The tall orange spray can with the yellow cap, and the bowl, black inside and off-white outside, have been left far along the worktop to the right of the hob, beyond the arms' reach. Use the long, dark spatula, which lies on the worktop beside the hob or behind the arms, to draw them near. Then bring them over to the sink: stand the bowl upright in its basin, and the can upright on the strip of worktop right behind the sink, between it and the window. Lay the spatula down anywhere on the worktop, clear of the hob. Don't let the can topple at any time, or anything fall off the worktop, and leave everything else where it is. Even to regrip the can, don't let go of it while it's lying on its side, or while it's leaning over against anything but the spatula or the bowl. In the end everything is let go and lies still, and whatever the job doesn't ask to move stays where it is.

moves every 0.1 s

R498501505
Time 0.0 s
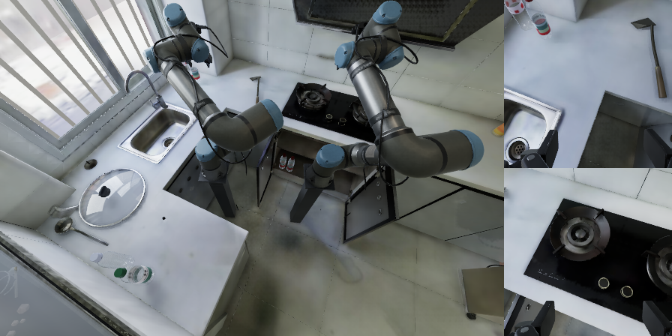C559 R610641478504588547600499493088 L428641491502587549600502493087

R491506519
R480512539501500499500
R467520559502500498500
R453529572504500497500
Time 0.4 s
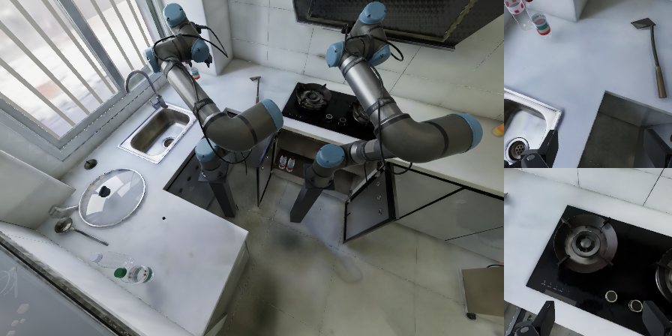C559 R602646493505587548600498493088 L428641491502587549600502493087

R438539581504500497500
R422549582505500497500
R409558579506501497500
R398566569508500498500
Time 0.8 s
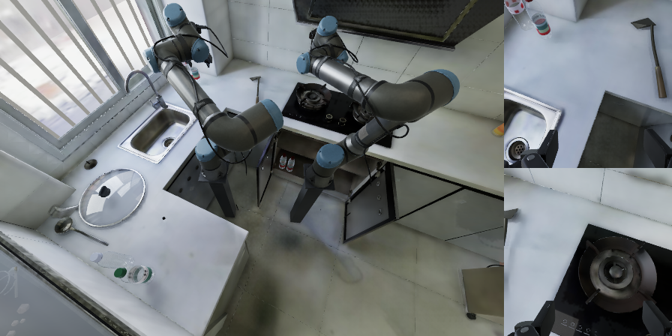C559 R574664522509583554600495492088 L428641491502587549600502493087

R391572557508500499500
R388576542509499500500
R390577527509500500500
R397576512509499501500
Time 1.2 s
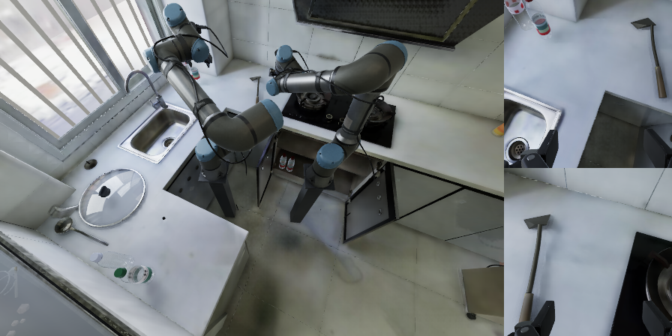C559 R534691537508577564600496492088 L428641491502587549600502493087

R407571501508499502500
R421563493508499503500
R437552489507499502500
R454540488505499502500
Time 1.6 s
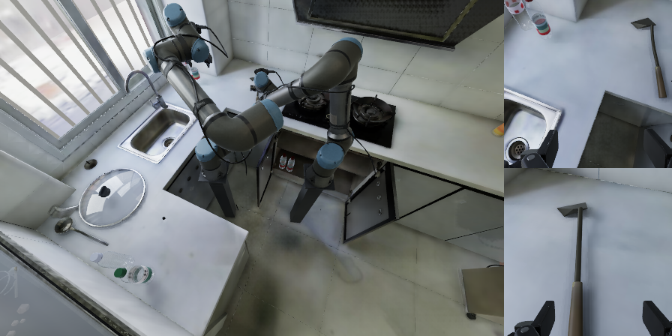C559 R507713535505571571600499493088 L428641491502587549600502493087

R472525491
R488511496
R497503499
hold
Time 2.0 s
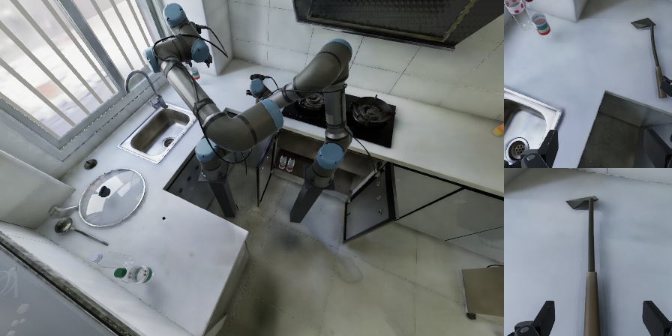C559 R502717533505570571600500494088 L428641491502587549600502493087

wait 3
R499504504501500500500
R496517512504500500500
R495534522507500499500
R497548528510500499500
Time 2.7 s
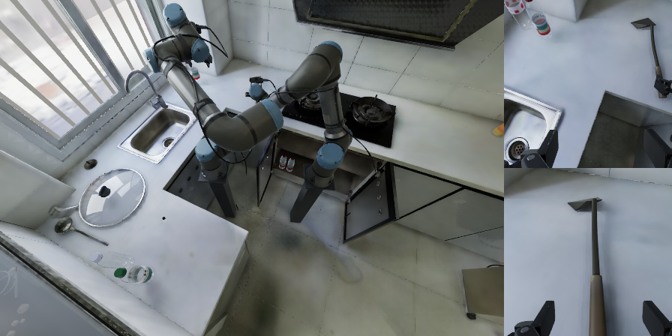C559 R500725538505565575600500494088 L428641491502587549600502493087

R501553527510500499500
R505549521509500499500
R506534513506501499500
R504516506
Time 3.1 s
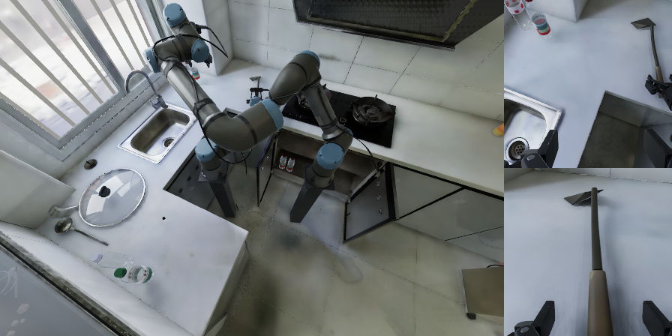C559 R501740545506557582600500493088 L428641491502587549600502493087

R502504502
hold
hold
hold
R501501500499500500460
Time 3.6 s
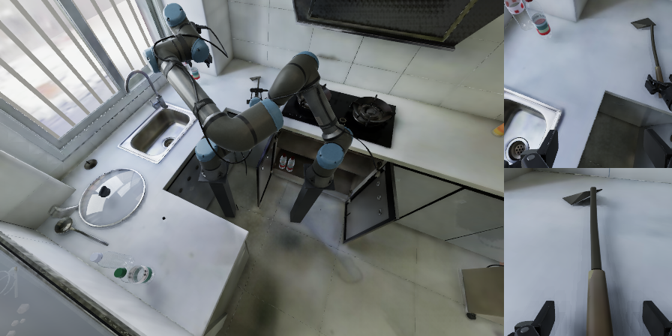C559 R501741545506557582600500493087 L428641491502587549600502493087

R501501500499500500460
R500500500500500500460
R500498501500500500460
R500498501500500500460
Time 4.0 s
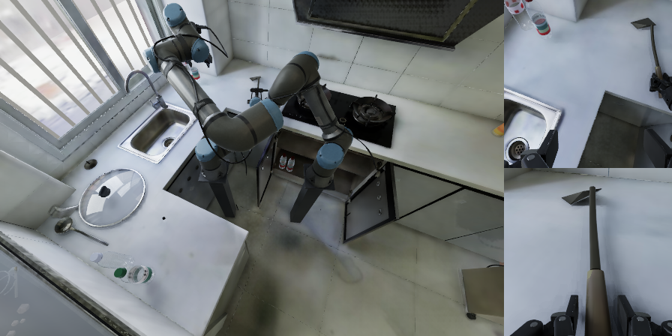C559 R502741545506558582600499493036 L428641491502587549600502493087

R500500500500500500460
R500498500500500501472
R500498500500500501476
R500500499500500500476
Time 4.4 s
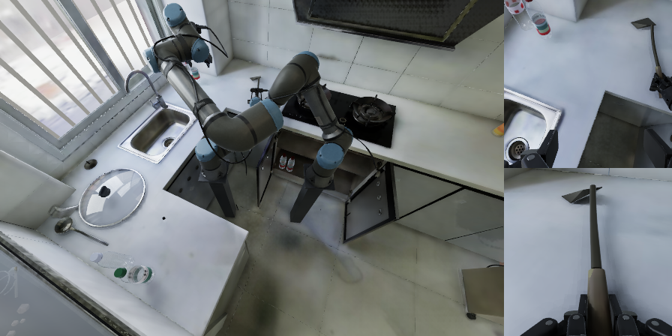C559 R502741545506558581600500493024 L428641491502587549600502493087

R500499500500500500476
hold
hold
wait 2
R500483500503500500490
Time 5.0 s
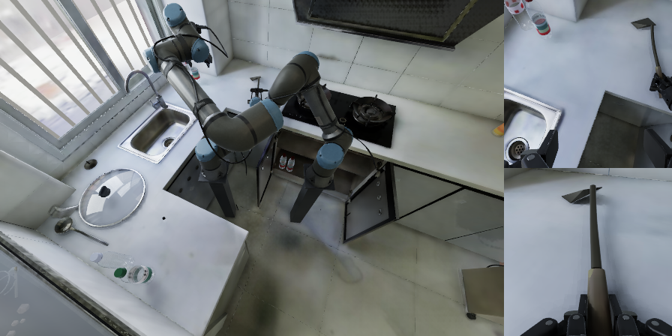C559 R502741545506558581600500493024 L428641491502587549600502493087

R500468500506500500490
R506457497508500499490
R511458494507500499490
R526459486504501500490
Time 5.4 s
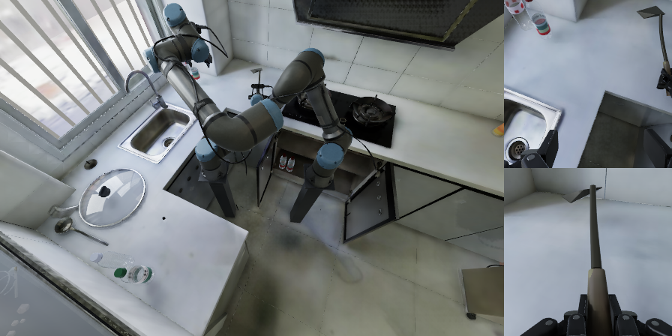C559 R505727544506551586600499493024 L428641491502587549600502493087

R536459480
R546460475500503500490
R548460475
R550461474500503500490
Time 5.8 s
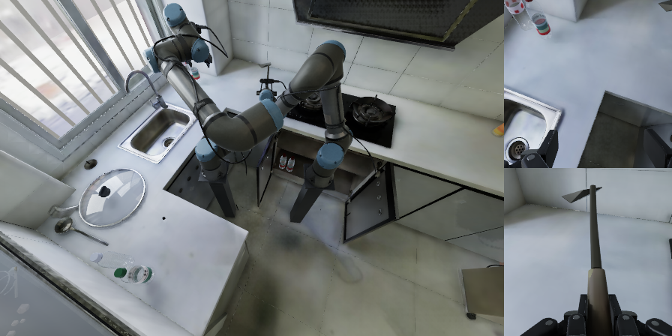C559 R520713535509550586600500490024 L428641491502587549600502493087

R550461474500502500490
R549461474500503500490
R549461475
R549461474501503501490
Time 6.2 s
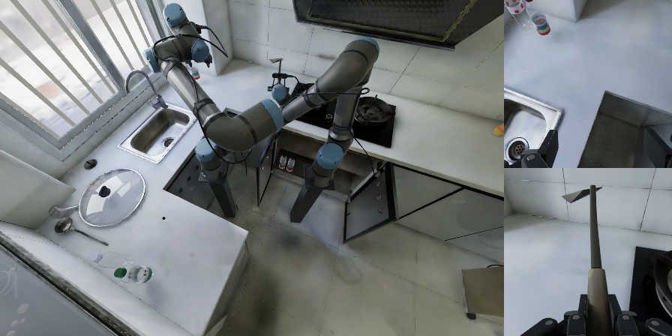C559 R538699526511550586599500487024 L428641491502587549600502493087

R549461474500503500490
R549461474500503500490
R550460474500503500490
R550461474
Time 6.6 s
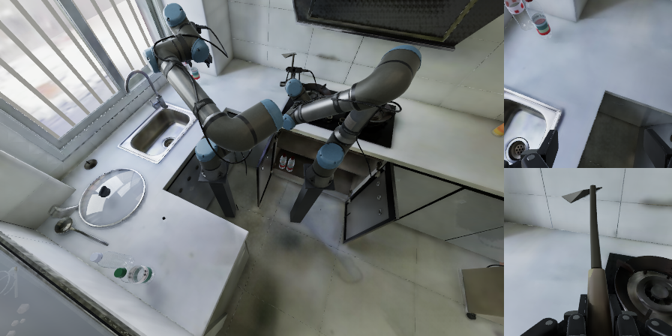C559 R555685516514550585599500484024 L428641491502587549600502493087

R549461474500503500490
R532476484
R514490493
hold
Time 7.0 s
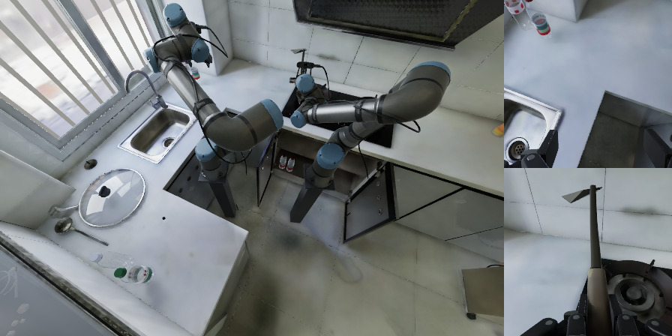C559 R566677511516551585598500482024 L428641491502587549600502493087

hold
R503501501
R511500503500502500490
R523501506500505500490
R538500509499508500490
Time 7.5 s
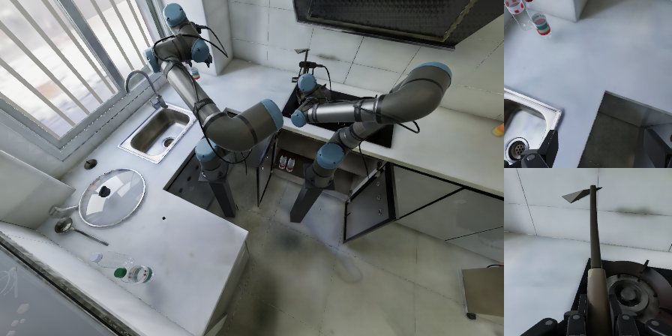C559 R571677512519551584598500478024 L428641491502587549600502493087

R551500511499511500490
R564499511499513501490
R574500510499516501490
R585500507499517501490
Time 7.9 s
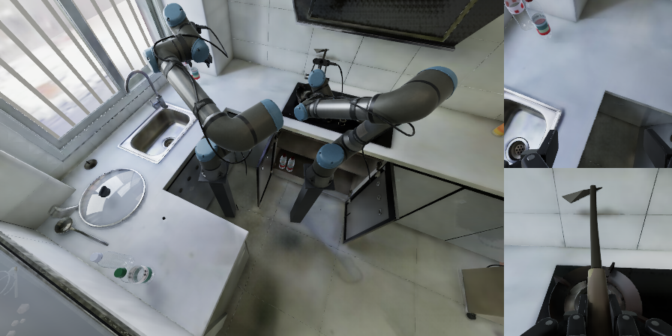C559 R595677515533552579592500462024 L428641491502587549600502493087

R594500502498519500490
R602500494499520500490
R608500486499522501490
R612501477499522501490
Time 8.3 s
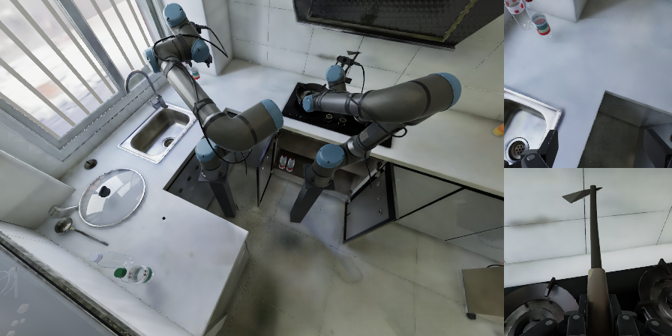C559 R632677512552553567579500439024 L428641491502587549600502493087

R616500468499523501490
R616500458499523501490
R614500448499523501490
R609501438499523501490
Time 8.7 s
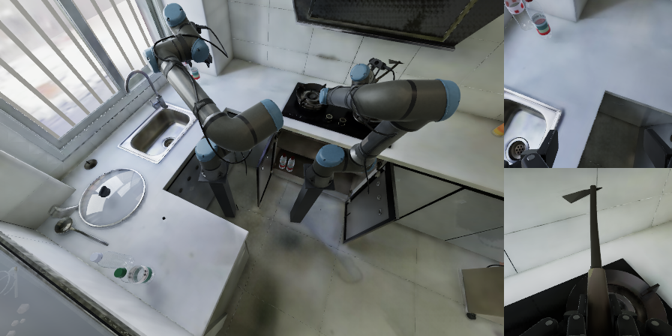C559 R673678496568555549559499419024 L428641491502587549600502493087

R603501430500523501490
R596501424500522501490
R588501420500521501490
R578501418500519500490
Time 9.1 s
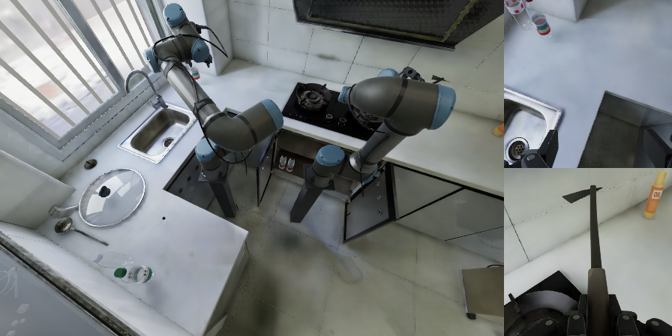C559 R707678468578556528534500406024 L428641491502587549600502493087

R568501418500518500490
R558500421500516500490
R548500427500515500490
R538500435500513500490
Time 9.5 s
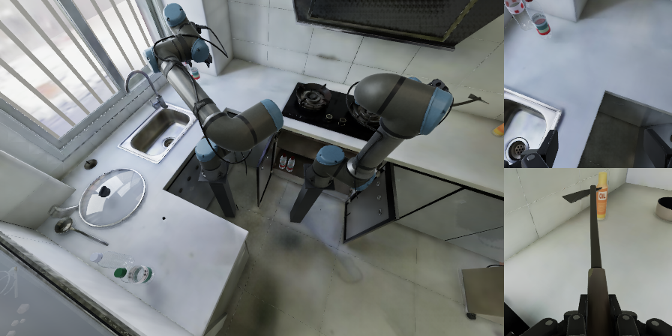C559 R728678440582556512515500401024 L428641491502587549600502493087

R528501447500510500490
R520500460500507500490
R511500476500504500490
R505499490
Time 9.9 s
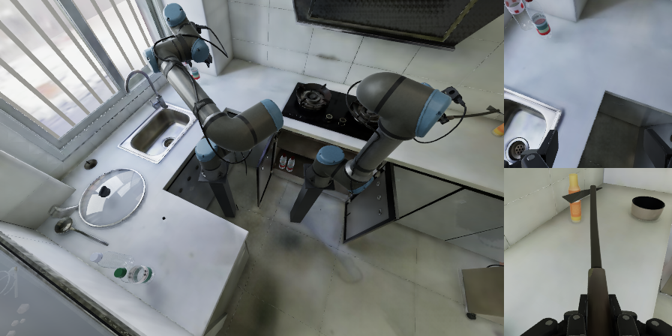C559 R734679426583556505506500400024 L428641491502587549600502493087

hold
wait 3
R503500501
R510499502
R520497503500501502490
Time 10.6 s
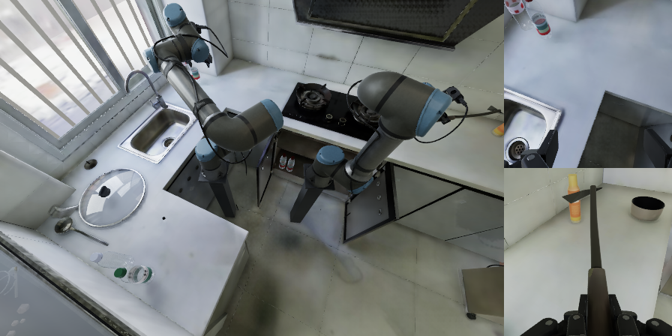C559 R736678427583556505506500400024 L428641491502587549600502493087

R532494503499501503490
R543493502499502504490
R553494499499502504490
R562494495499503504490
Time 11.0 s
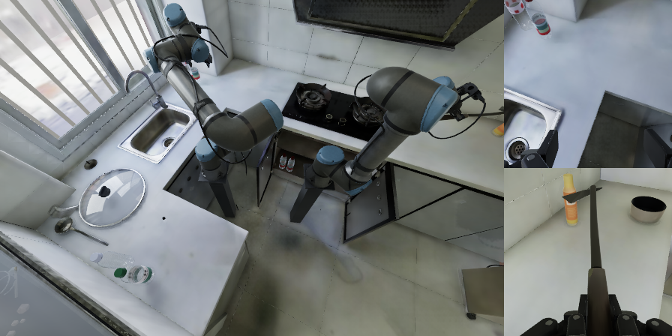C559 R752676427580560502503499400024 L428641491502587549600502493087

R569496490499502505490
R575497484499502505490
R579501476499503506490
R582503467500503506490
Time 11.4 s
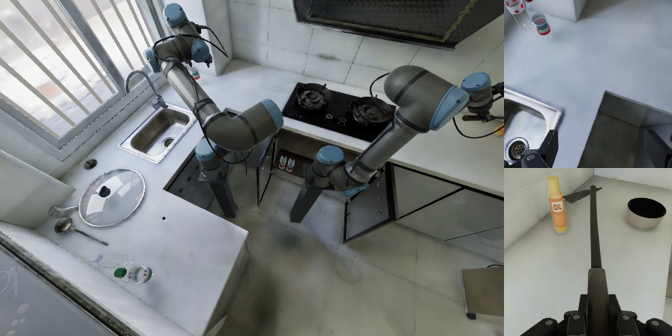C559 R779675421576565499500498400024 L428641491502587549600502493087

R582506459500503506490
R580509450501503506490
R576512443501503506490
R570515436502503506490
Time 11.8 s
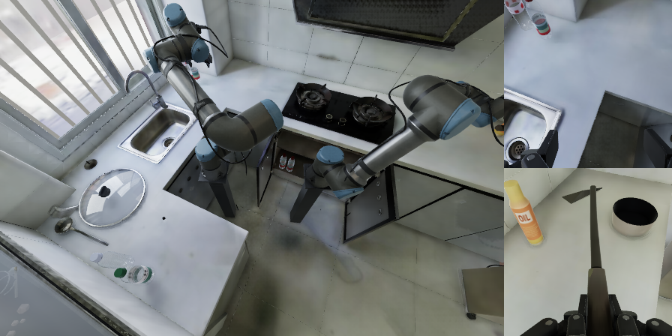C559 R808678402571571497497499400024 L428641491502587549600502493087

R563517432502503505490
R555519430502503505490
R547519430502502504490
R538519432502502504490
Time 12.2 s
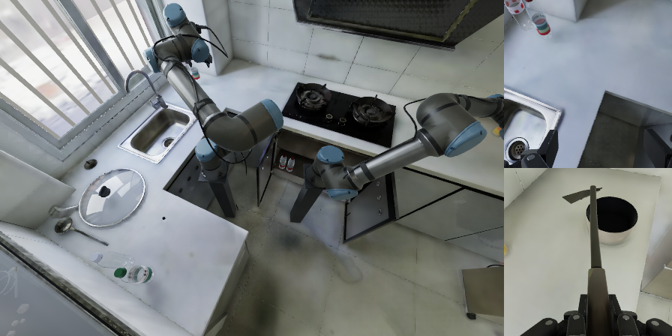C559 R827684377566575497494501400024 L428641491502587549600502493087

R530519437502502503490
R523517444502502503490
R516515454
R511511465
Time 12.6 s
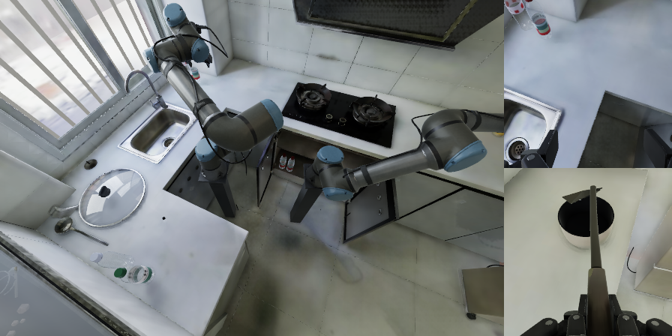C559 R835689358564577497492503400024 L428641491502587549600502493087

R506508479501501501490
R503504491
R501502498
hold
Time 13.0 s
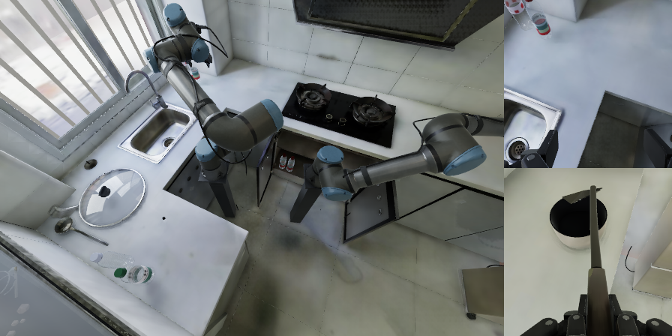C559 R836690354563577497491504401024 L428641491502587549600502493087

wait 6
R502520502500500502490
R505558505500499507490
R505574507500499509490
R503550507500499506490
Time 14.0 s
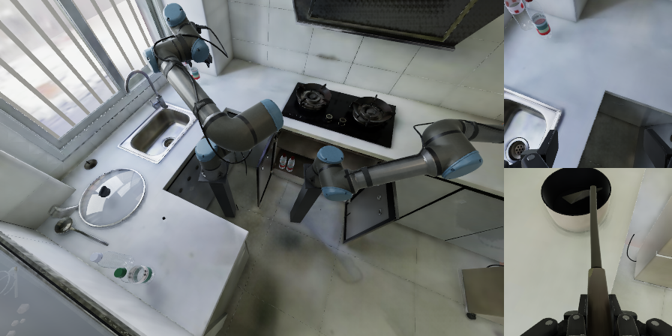C559 R838708355558582498491504400024 L428641491502587549600502493087

R500515504
hold
hold
R500498501
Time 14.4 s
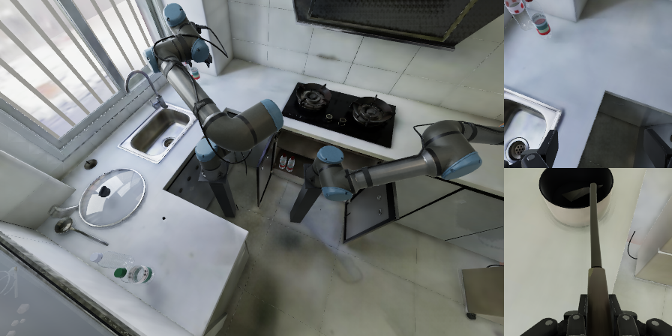C559 R838711355557582498491504400024 L428641491502587549600502493087

R500498501
R500498501
R500498501
R500498501
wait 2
R495499502
R489499504
R484500505
R486499505
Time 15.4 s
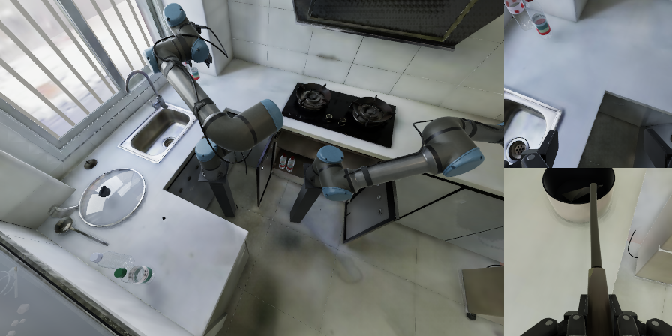C559 R834710357557582498491503400024 L428641491502587549600502493087

R486499505
R486499506
R485500506
R487500505
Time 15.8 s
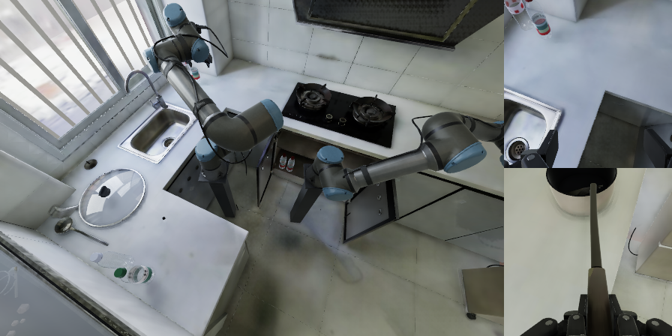C559 R829710359557582498491503400024 L428641491502587549600502493087

R486499505
R485499505
R484499506
R487500505
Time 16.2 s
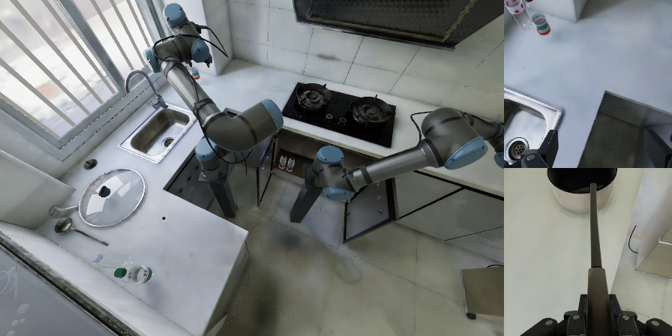C559 R823710361557582498491503400024 L428641491502587549600502493087

R487500505
R486500505
R484500506
R486500505
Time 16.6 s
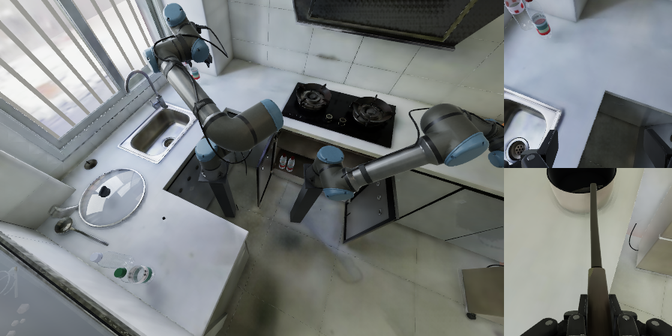C559 R818710363557582498491503400024 L428641491502587549600502493087

R486500505
R486500505
R484500506
R486500505
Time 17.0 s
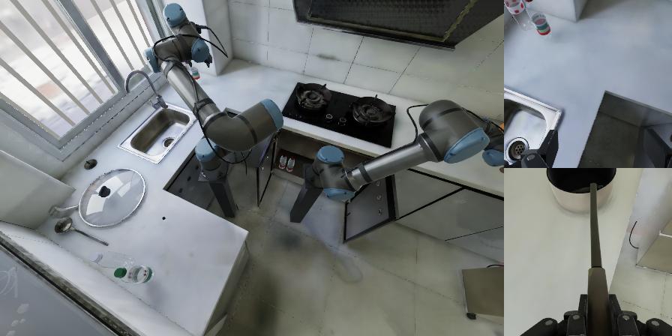C559 R813710364557582498491503400024 L428641491502587549600502493087

R486500505
R486500506
R485500506
R486500505
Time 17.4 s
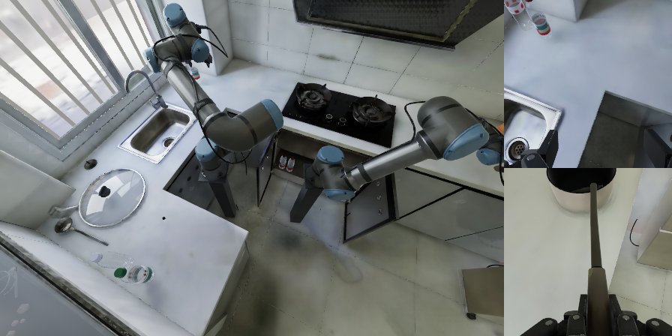C559 R808710366557582498491503400024 L428641491502587549600502493087

R486500505
R486500506
R485500506
R486500505
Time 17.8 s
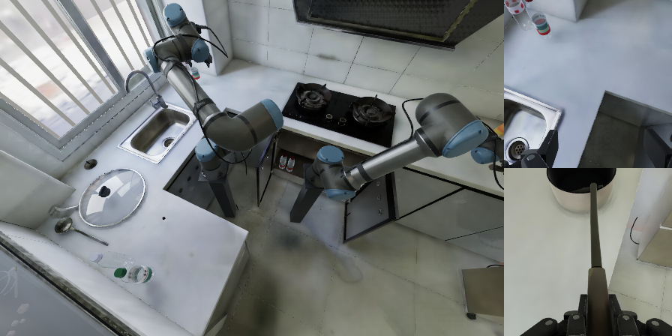C559 R803710368557582498491503400024 L428641491502587549600502493087

R486500505
R486500505
R485500506
R486500505
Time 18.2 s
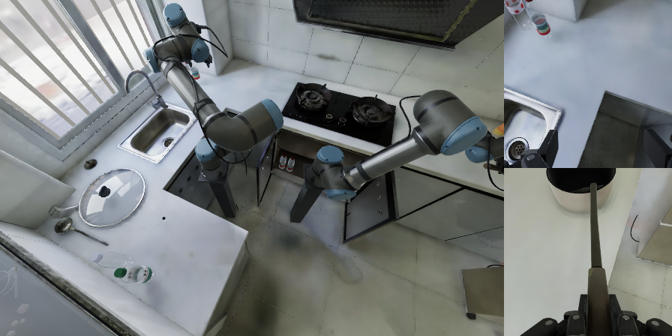C559 R797710370557582498491503400024 L428641491502587549600502493087

R486500506
R486500505
R484500506
R486500505
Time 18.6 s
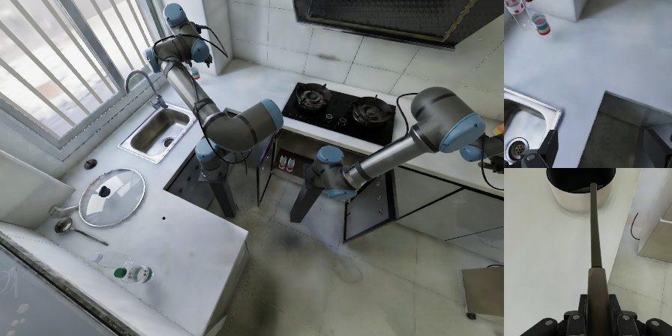C559 R792710372557582498491503400024 L428641491502587549600502493087

R486500505
R486500505
R484500506
R486501505
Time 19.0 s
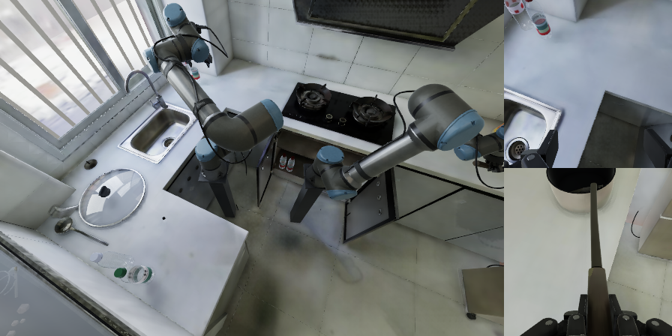C559 R787710374557582498491503400024 L428641491502587549600502493087

R486501505
R486501505
R484500506
R486500505
